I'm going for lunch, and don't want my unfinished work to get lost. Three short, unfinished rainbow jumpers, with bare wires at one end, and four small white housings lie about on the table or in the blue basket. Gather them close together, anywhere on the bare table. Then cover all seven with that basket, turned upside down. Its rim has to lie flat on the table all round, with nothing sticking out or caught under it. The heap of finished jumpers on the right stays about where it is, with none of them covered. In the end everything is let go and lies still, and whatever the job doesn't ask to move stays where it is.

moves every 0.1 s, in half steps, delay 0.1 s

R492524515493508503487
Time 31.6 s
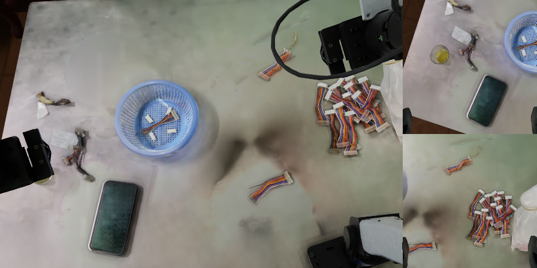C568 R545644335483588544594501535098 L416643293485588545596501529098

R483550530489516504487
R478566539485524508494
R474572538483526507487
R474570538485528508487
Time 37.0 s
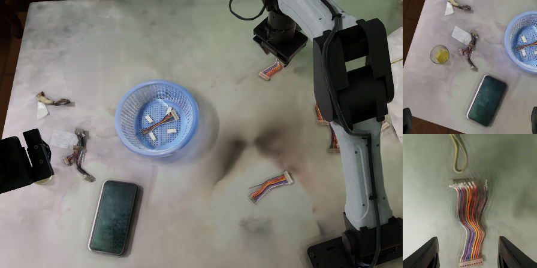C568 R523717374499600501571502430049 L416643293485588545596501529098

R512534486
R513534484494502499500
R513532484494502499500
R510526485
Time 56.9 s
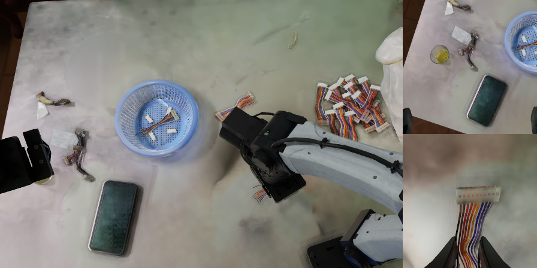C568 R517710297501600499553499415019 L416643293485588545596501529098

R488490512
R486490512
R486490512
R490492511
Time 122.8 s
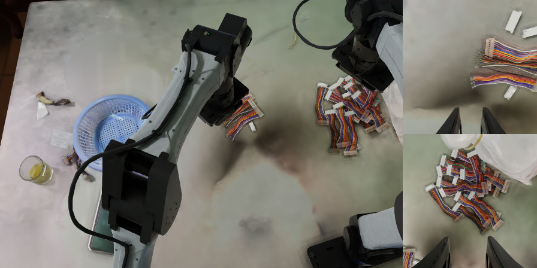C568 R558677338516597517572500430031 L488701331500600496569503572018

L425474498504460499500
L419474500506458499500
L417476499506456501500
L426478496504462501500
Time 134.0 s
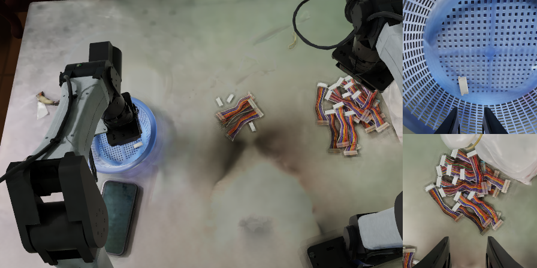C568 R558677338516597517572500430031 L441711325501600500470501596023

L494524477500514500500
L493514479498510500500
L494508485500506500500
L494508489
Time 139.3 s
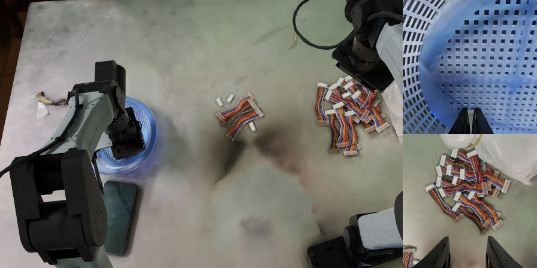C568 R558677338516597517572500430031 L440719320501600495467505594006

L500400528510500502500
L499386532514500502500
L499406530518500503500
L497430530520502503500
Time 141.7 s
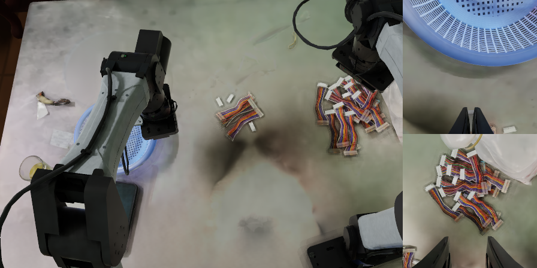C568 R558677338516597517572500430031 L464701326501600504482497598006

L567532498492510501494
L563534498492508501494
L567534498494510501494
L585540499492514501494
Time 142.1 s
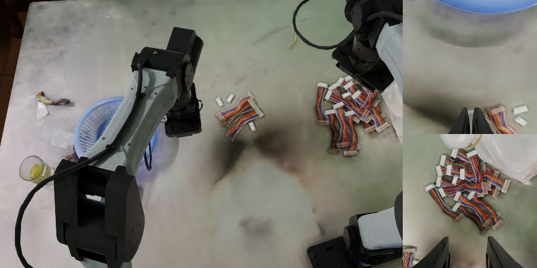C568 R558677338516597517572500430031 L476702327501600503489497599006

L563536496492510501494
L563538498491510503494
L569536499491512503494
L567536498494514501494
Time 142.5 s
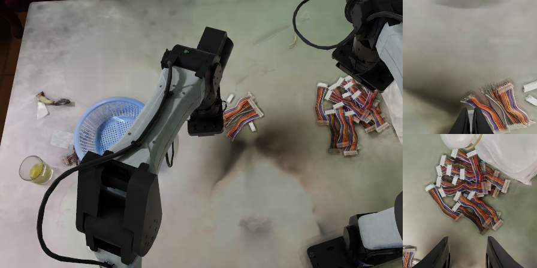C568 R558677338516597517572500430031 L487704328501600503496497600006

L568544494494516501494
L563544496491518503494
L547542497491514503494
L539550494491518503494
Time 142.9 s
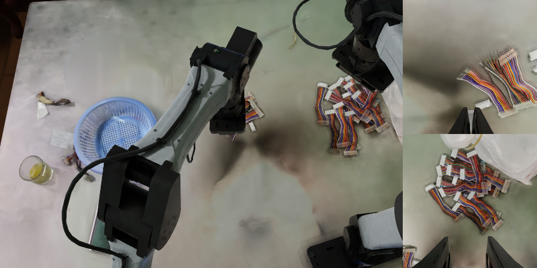C568 R558677338516597517572500430031 L498706328501600503505497600006

L533554493493520503494
L527550494493518503494
L523554494493516503494
L519552497494512501494
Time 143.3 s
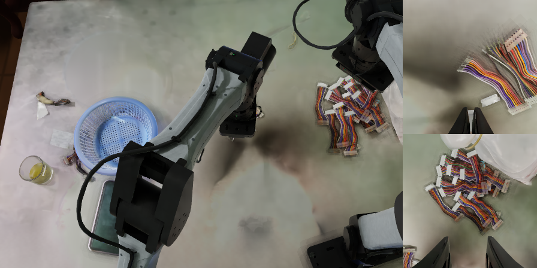C568 R558677338516597517572500430031 L501709328501600502511498599006

L515552496494510501494
L511552492493508503494
L510554489491508503494
L506556485491506505494
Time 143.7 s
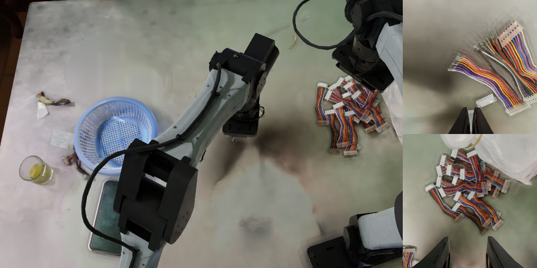C568 R558677338516597517572500430031 L502711330502600504513496599006

L505560483489506504494
L503562480489506504494
L500562476487506506494
L498558473487506506514
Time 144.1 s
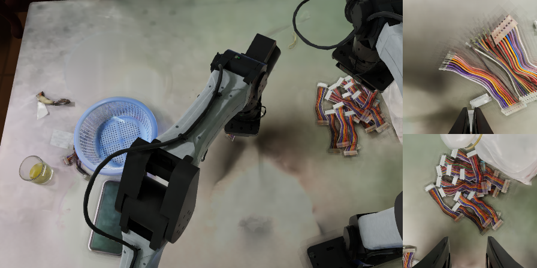C568 R558677338516597517572500430031 L503713331502600505513495599006

L498554473487506506514
L498552475487506506510
L500550476487506506500
L500548476487506506500
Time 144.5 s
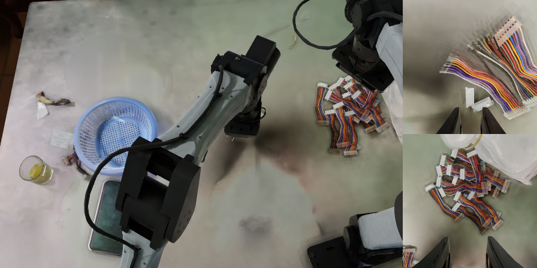C568 R558677338516597517572500430031 L503715330502600504514496599018

L499542480489504504500
L500524488494502501500
L501508496
hold
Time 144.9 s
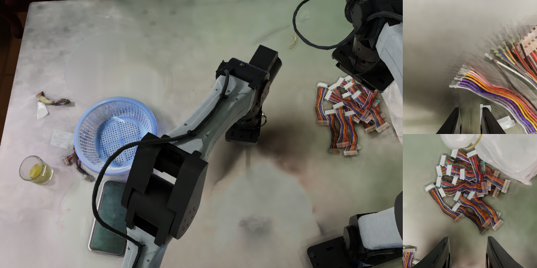C568 R558677338516597517572500430031 L503720328499600499516501599018

hold
L502452498500500500505
L500404498500500500505
L501362508517494497506
L503340521535490493500
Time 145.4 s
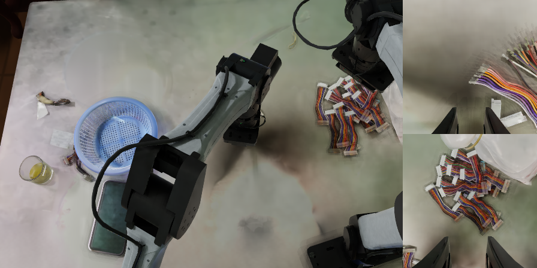C568 R558677338516597517572500430031 L501713325497600495516505599025

L477356503541486494507
L453378489545484497505
L429410473538482500500
L443446479524484504500
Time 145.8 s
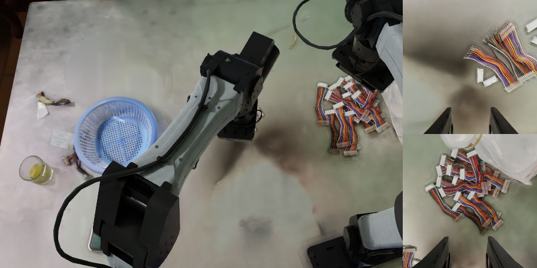C568 R558677338516597517572500430031 L498696322501599514512486598031

L437464478524484504500
L426472478528484504500
L408468465530482505500
L426460482528484502500
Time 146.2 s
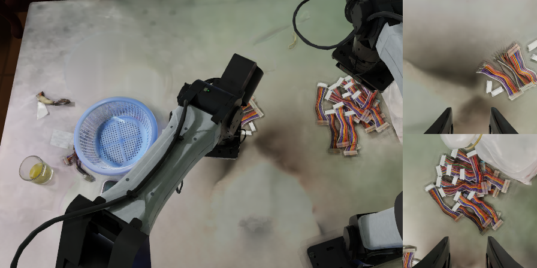C568 R558677338516597517572500430031 L489696316499597524508476597031

L426462480528482502509
L423472476528482502509
L409474463530480503500
L426470478526484502500
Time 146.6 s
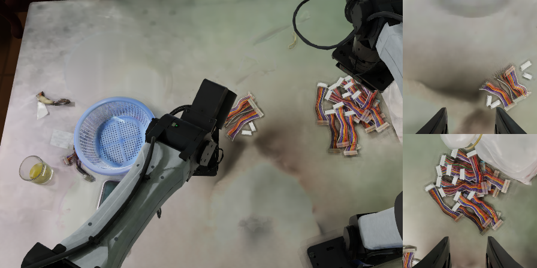C568 R558677338516597517572500430031 L479694311497593536502465593039

L426470478526484504500
L423474476528484504500
L411476464530484505500
L431474477524486504500
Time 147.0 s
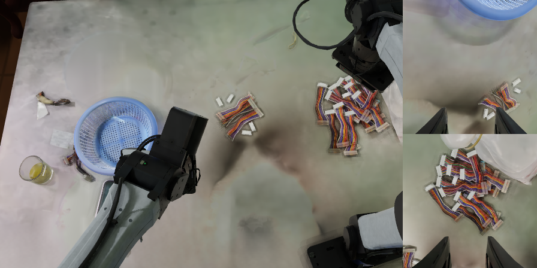C568 R558677338516597517572500430031 L468692305495588547496453588039

L429476475523488506500
L425480472525486506500
L411478462529486507500
L433476475523488506500
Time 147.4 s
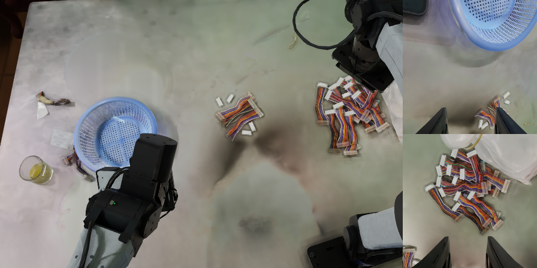C568 R558677338516597517572500430031 L458691299492582556491443582039

L433480473523490506500
L428484469523488506500
L417484459528488504500
L443482473522494503500
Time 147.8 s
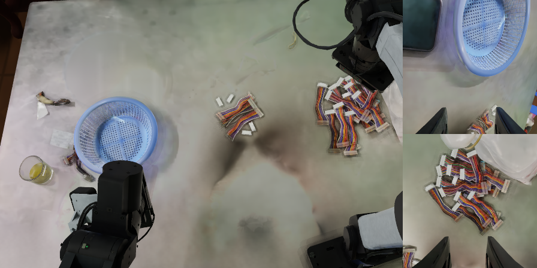C568 R558677338516597517572500430031 L446689294485574565486433573039

L448502482518496503500
L448516486516498502500
L446524483514498502500
L461516488514502502500
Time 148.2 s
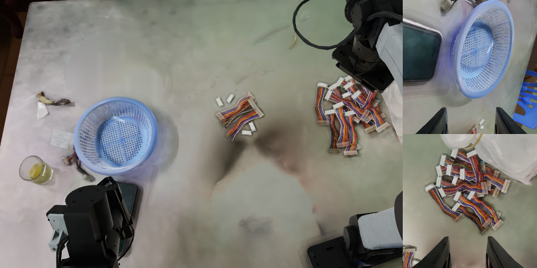C568 R558677338516597517572500430031 L436692290480568571482426565039

L480516499510506502500
L493516507506506501500
L496516510504506501500
L495516507
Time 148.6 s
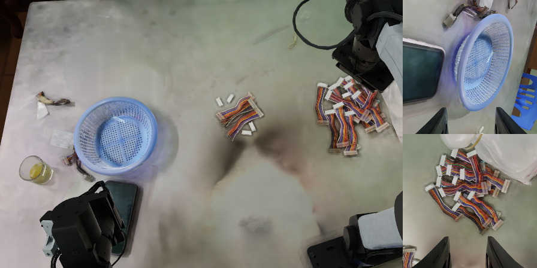C568 R558677338516597517572500430031 L433695291482565574484424563039

L493514505
L493510507
L493510507
L491510505
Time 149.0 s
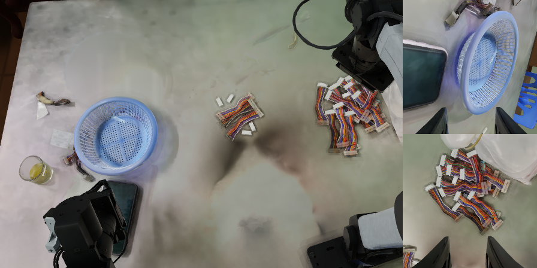C568 R558677338516597517572500430031 L433698293483565574485424563039

L491506503
L492500501
L494496501
L494494501
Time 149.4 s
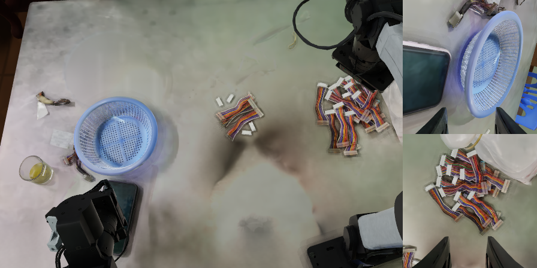C568 R558677338516597517572500430031 L433700293483565574485424563039

L492494501
L494494501
L494494501
L496494499
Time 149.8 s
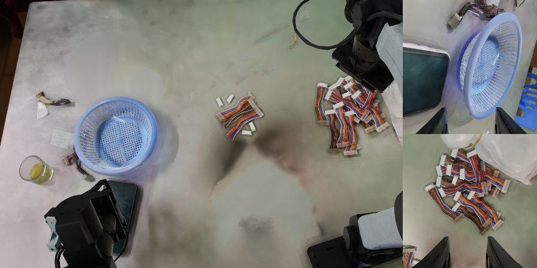C568 R558677338516597517572500430031 L433700293482565574484424563039

L498494500
L500496500
hold
hold
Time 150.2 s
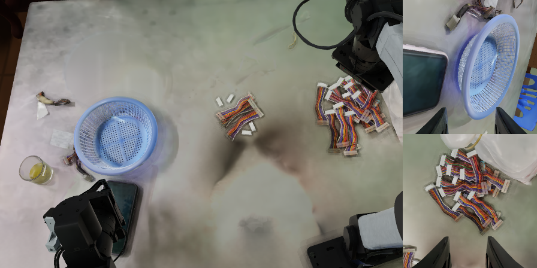C568 R558677338516597517572500430031 L432699293482564575484423562039

hold
L506516525500504500500
L513532545500510500500
L514542539494510499500
L518548527490508498500
L516536529494506499500
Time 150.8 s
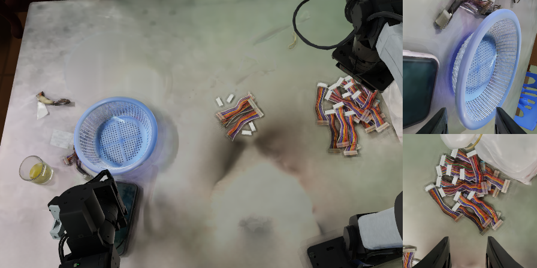C568 R558677338516597517572500430031 L433704300484564575486423562039

L513530530
L510528524
L507520519
L503514517
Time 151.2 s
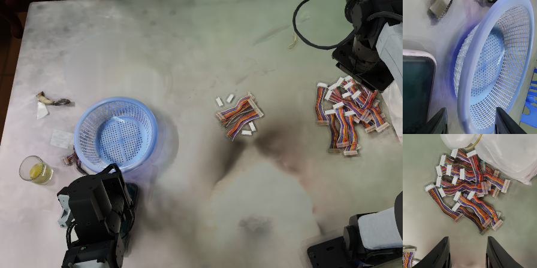C568 R558677338516597517572500430031 L434709304486565575488424564039

L502512514
L500510516
L500510516
L500510516
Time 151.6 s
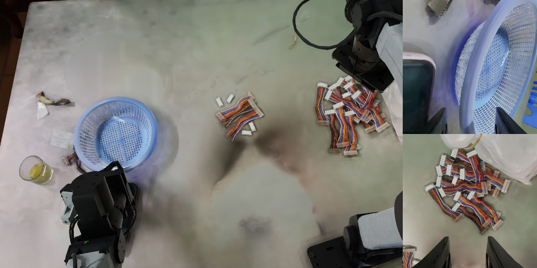C568 R558677338516597517572500430031 L434711306487565575488424564039

L500506516
L500502512
L500496512
L500494510
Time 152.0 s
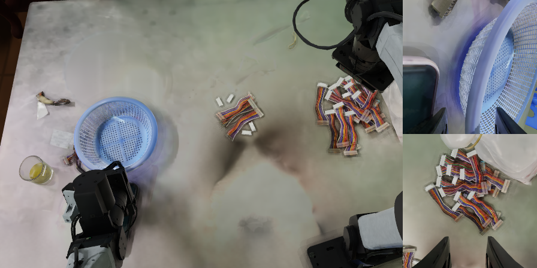C568 R558677338516597517572500430031 L434713307487566574488425565039

L500494510
L500494510
L500494510
L500492510
L498490510
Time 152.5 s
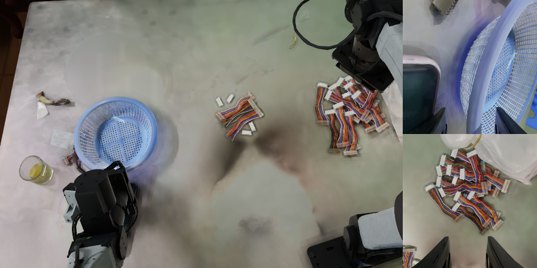C568 R558677338516597517572500430031 L434713307486566574487425565039

L498490510
L499492508
L499496506
L499496504
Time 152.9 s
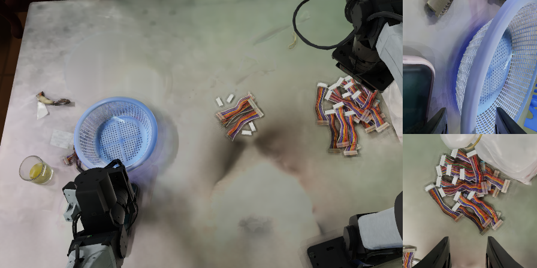C568 R558677338516597517572500430031 L434712308485566574487424564039

hold
hold
hold
hold
L501504496502502500486
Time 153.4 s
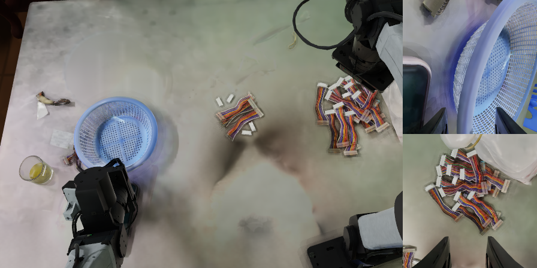C568 R558677338516597517572500430031 L434712308485565574487424564039

L503506494502502500486
L504512488498502500467
L505522483494502499473
L503520482494502499491
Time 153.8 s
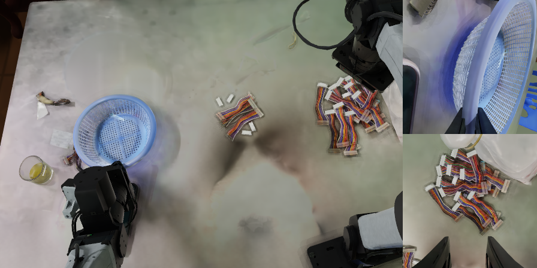C568 R558677338516597517572500430031 L434711309485563576487422562009

L503520482494502499491
L505496481494502499491
L505472483
L502436486
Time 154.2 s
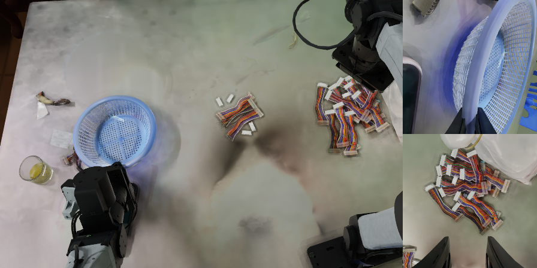C568 R558677338516597517572500430031 L434710307485566574487425564009

L500410498
L500422510510502502491
L500450514512502502491
L500488502
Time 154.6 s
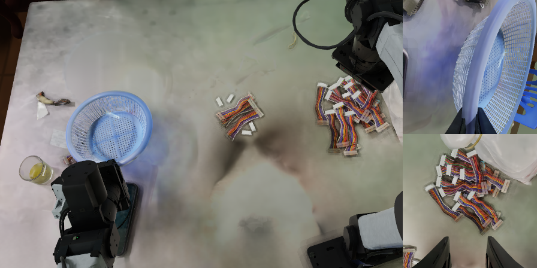C568 R558677338516597517572500430031 L434699307485565575487424563009

hold
hold
hold
hold
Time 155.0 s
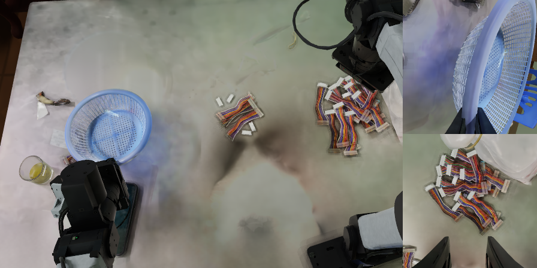C568 R558677338516597517572500430031 L434699307485565575487424564009

hold
hold
hold
hold
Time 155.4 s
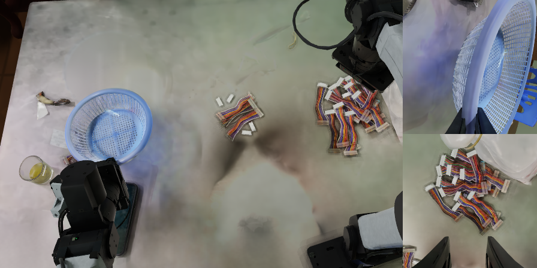C568 R558677338516597517572500430031 L434698307486565575488424563009

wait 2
L530480515504508499505
L558460531510516498500
L574446546516520499500
L571444550519518497500
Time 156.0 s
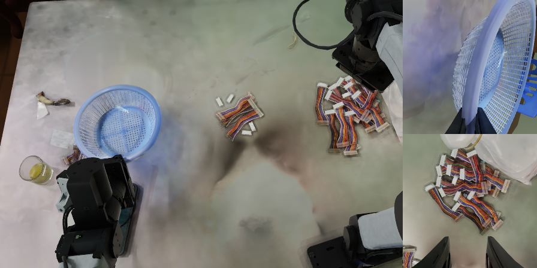C568 R558677338516597517572500430031 L442694310493562578494422562009

L568452547517514497500
L542472531510506498500
L543478533510506498500
L551476538512508498500
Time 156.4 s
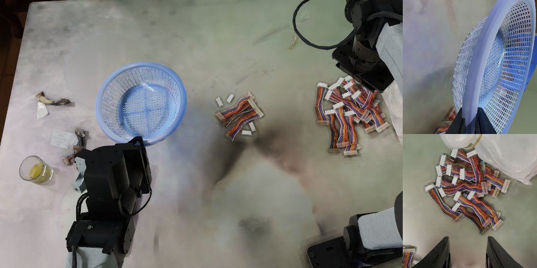C568 R558677338516597517572500430031 L452689316502556583498417556009

L566472547515514496500
L545480533510508498500
L547486534509508497500
L557486537510510498500
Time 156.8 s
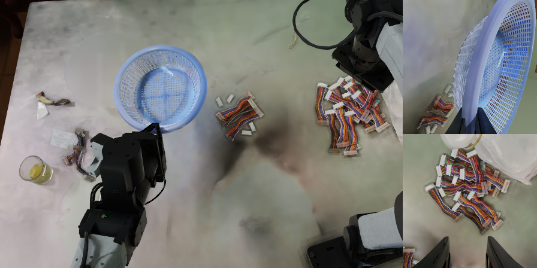C568 R558677338516597517572500430031 L461686322510550586502413550009

L572482548513514496500
L549488534509508497500
L549492534509508497500
L559490538512510498500
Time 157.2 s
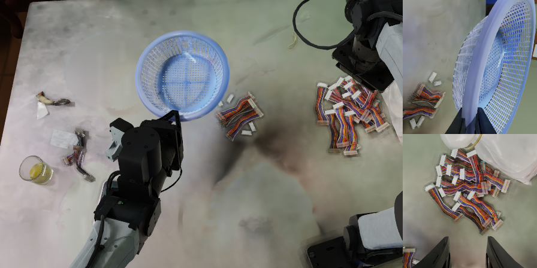C568 R558677338516597517572500430031 L471684328517544588505410544009

L576488546512514498500
L552494532508510499500
L552494532508510499500
L561490538512514500500
